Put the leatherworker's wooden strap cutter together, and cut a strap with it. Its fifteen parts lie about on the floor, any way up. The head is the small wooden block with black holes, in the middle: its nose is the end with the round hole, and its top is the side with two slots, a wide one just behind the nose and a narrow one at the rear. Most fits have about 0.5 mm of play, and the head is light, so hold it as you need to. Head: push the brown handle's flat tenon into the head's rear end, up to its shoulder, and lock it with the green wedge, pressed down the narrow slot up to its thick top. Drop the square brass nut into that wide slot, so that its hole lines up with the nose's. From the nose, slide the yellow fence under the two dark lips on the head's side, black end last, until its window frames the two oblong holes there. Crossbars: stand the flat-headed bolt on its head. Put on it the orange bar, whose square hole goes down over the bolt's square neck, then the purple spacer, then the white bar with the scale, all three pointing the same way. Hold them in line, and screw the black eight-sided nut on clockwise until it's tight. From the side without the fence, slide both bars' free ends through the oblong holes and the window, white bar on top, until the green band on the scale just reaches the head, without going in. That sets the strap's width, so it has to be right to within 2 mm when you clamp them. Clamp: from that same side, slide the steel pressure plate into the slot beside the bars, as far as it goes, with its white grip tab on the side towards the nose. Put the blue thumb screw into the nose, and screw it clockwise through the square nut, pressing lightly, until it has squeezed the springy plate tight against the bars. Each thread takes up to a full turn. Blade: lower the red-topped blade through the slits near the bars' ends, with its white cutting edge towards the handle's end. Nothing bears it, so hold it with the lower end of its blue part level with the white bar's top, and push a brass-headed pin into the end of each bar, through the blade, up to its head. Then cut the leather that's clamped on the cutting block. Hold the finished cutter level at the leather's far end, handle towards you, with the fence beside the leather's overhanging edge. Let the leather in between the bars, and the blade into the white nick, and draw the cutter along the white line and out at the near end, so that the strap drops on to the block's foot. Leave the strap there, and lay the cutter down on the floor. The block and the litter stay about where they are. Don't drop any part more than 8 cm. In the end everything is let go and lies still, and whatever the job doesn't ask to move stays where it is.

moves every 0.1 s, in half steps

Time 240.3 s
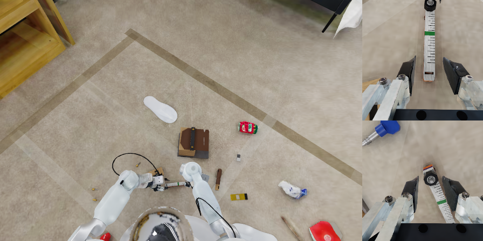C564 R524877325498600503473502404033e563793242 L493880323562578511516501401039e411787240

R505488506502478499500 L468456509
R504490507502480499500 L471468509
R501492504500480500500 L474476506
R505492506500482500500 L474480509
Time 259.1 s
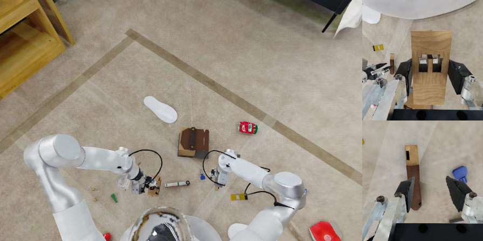C564 R564875329493599492403495524045e613735289 L480825309548586485413549507044e414674305

R525504502502496493500
R520504502500498494500
R515504503500498494500
R515502503
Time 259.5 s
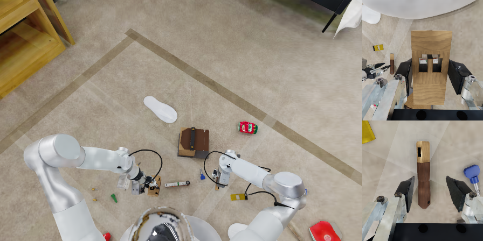C564 R568876329497600493402499522045e613735289 L480825309548586485413549507044e414674305

R513502502502498496500
R515502503e495492510
R513502502499498496500e495492510
R505500503
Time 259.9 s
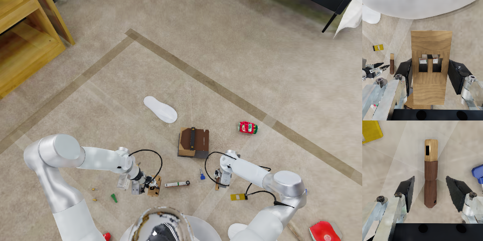C564 R571876329500600493402501521045e613734290 L480825309548586485413549507044e414674305

R495500504
hold
hold
R495524504503500500500
R494550505
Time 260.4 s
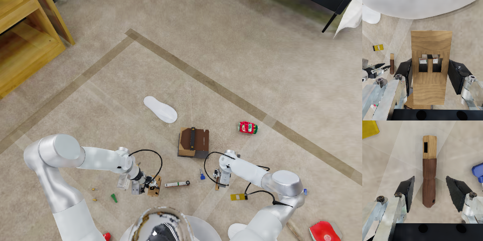C564 R570879331500600494402501520045e611736291 L480825309548586485413549507044e414674305

R496554498503500500500
R499546498
R500532497
R502522499
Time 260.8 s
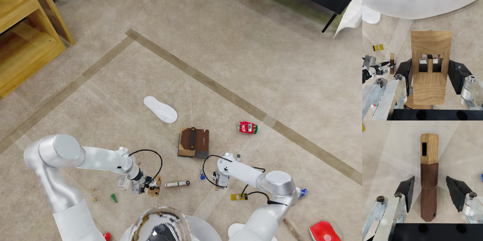C564 R570887330500600495402501520045e608741292 L480825309548586485413549507044e414674305

R500510500500500500460
R500504500500500500460
R500502500500500500465
R500502500500500500477
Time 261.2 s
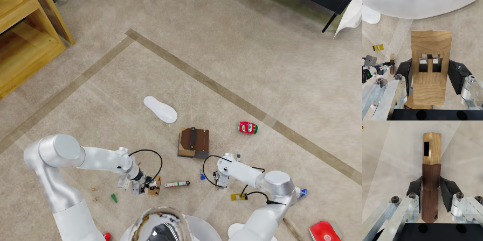C564 R570888330500600495402501520023e607741292 L480825309548586485413549507044e414674305

R500502500500500500477
R500502500500500500477
R497476500
R497448500
R482434507
R468432514501500504490
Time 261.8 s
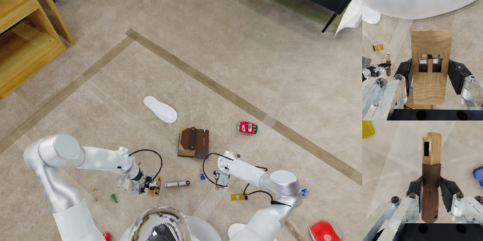C564 R569879330500600494402501520023e610736291 L480825309548586485413549507044e414674305

R461440512501500507490
R456450516501500507490
R448456516500498506490
R436454518501498507490
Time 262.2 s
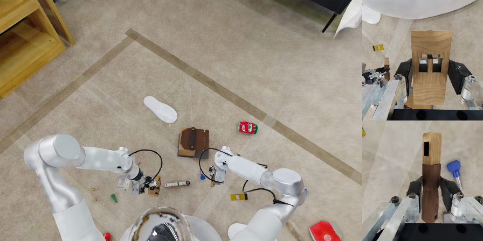C564 R560869333496600494402497520023e611733292 L480825309548586485413549507044e414674305

R455470512500498506490
R461472512500498506490 L518500500
R452464515500498506490 L537500500
R436454520501498507490 L550498500
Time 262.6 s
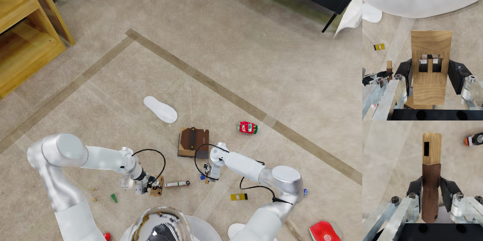C564 R552864335493600493402494520024e610731294 L483825309548586485413549506044e416674306

R456470513 L530500498
R459472514501498504490 L538500502
R451464513500498506490 L555502503e514518514
R433454520499498508490 L574498503e516524515
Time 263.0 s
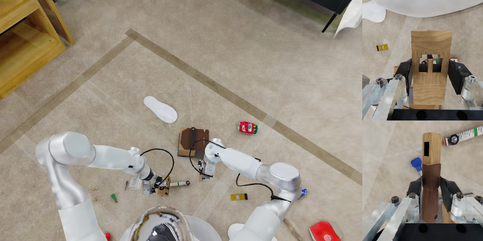C564 R541856338489599493402490519024e607730297 L494825309547587485413549506044e420676308

R458470512 L545498504
R461472512501498504490 L535498504
R452464512500498506490 L536502506
R435454519499498508490 L551500504e506524510
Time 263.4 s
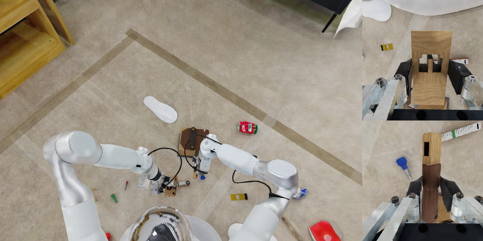C564 R532850340485599492403486518023e605728300 L502825309547587485413549507044e423678310

R459470514501498504490 L529500504e485526504
R461472512501498504490 L514498504
R451464513500498506490 L501500504
R436454520501498507490
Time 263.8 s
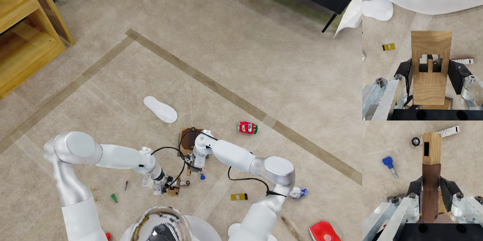C564 R523843342481598491403483517023e602727303 L505824309548586485413549507044e421682311

R460470515 Le480514498
R462472514501498504490 Le476516497
R452466515500498506490 L503498503
R439454521499498508490
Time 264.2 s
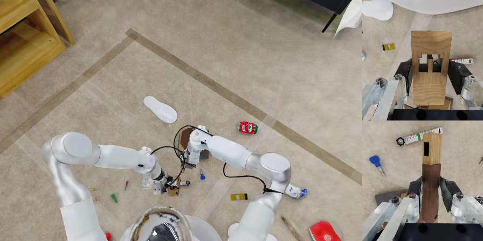C564 R513837345478597491404479517023e598726306 L505824310548586485413549507044e419683310

R462470514
R468476509501500504490
R467476502 Le482514497
R460470502501498504490 Le482516497
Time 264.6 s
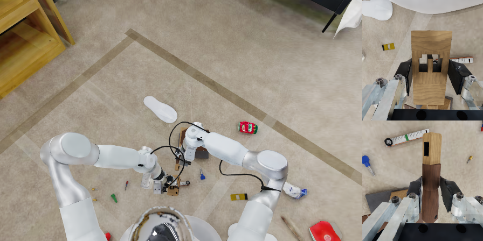C564 R506832346475596490404477517023e595725308 L505824310548587485413549507044e418684310

R466474500
R479484500
R488490492
R493494485
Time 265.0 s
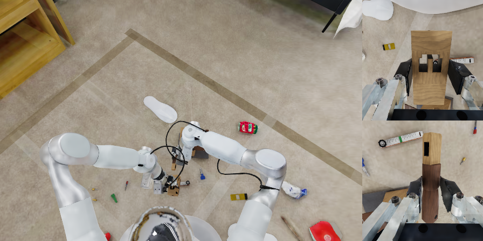C564 R503829345474596491404476516023e594724309 L505824310548586485413549507044e417684310

R493494482
R496496485
R496496485
R497496484500500503490 Le489510499
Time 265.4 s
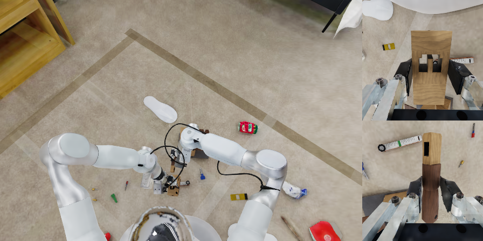C564 R501829342474596490404475515023e594724308 L505824310548587485413549507044e417685310

R498496486 Le489510499
R500498494
hold
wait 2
R509494498
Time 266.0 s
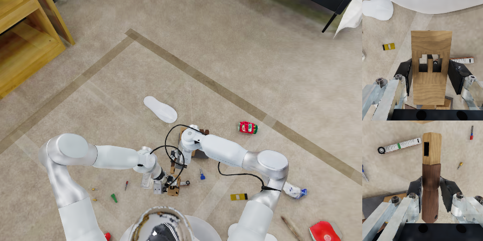C564 R501828341473596490405474515023e596724307 L505824310548586485413549507044e415686310

R516492494
R517492496
R515492496501498502490
R513492497
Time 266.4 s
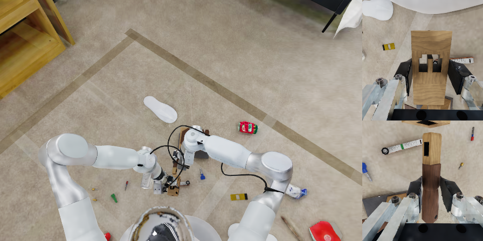C564 R504827340472596490405474515023e599723306 L505824310548586485413549507044e415686310

R509494492
R507494489
R504496489
R505496496
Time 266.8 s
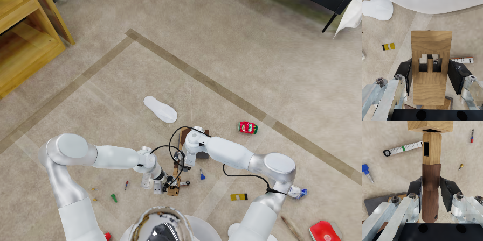C564 R505826338472595490405473515023e600722305 L505824310548586485413549507044e415686310

hold
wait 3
R502500499
R503502497
hold
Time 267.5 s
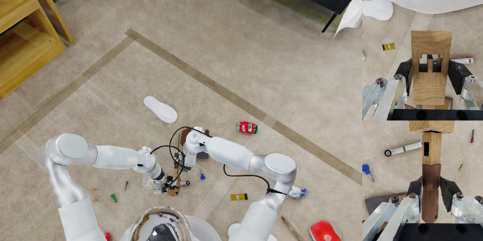C564 R506826338472596491405474515023e601722305 L505824310548586485413549507044e415686310

hold
hold
hold
hold
R499500498
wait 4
R499500496
R498500491
R498500488
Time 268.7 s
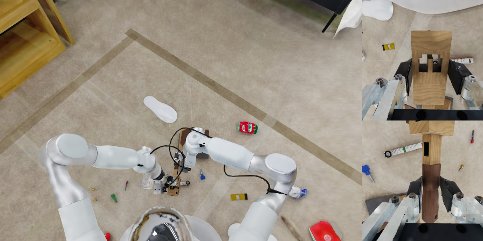C564 R505826337472596491405474515023e601722304 L505824310548586485413549507044e415686310

R498500488
R499500493
R499500493
R499500496
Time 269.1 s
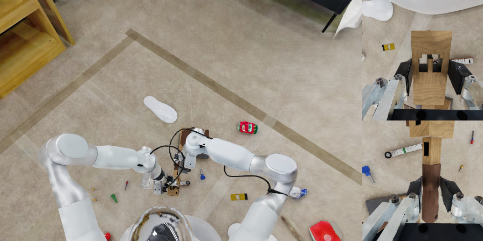C564 R505826336472596491405473515023e602722304 L505824310548586485413549507044e415686310

hold
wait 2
R498500486
R498498476
R496500480
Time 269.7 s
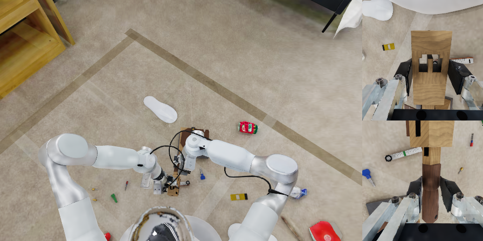C564 R505826334472596491405474515023e602722304 L505824310548586485413549507044e415686310

R497500484
R499498483
R497498479
R498500488
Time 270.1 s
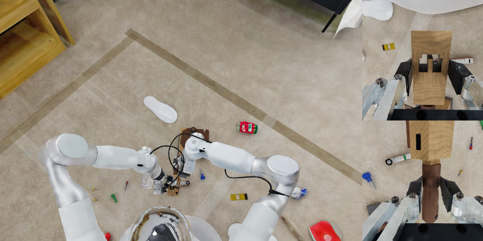C564 R505825330472596491405474515023e603722303 L505824310548586485413549507044e415686310

R498500491
R498500488
R497500481
R497500481
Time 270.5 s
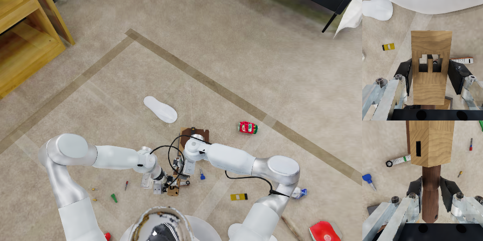C564 R504825329472596491405474515023e603722303 L505824310548586485413549507044e415686310

R500500487
R499500490
R498500491
R498500491
R498500491
R496500493
R496500493
R496500493
R496500493
R498500494
R498500494
R496500493
R496500493
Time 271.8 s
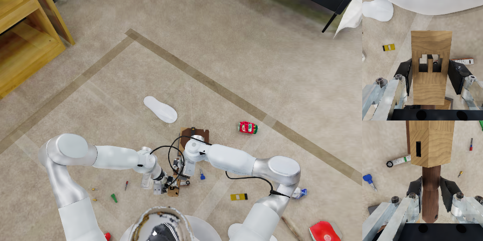C564 R505825328472596491405474515024e604722302 L505824309548586484413549507044e415686310

R498500494 L500502503501500502521
R498500494 L500502503501500502521
R498500494 L500500503500500500519
R502500512 L498502488497502500508
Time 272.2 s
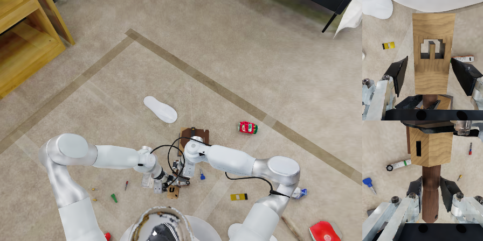C564 R504826326472595490405474514024e604722302 L505824311548587486413549507063e415686310

R502498512 L498502491
R501498510 L498502491
R501498507 L499502493
R501500504 L499502496
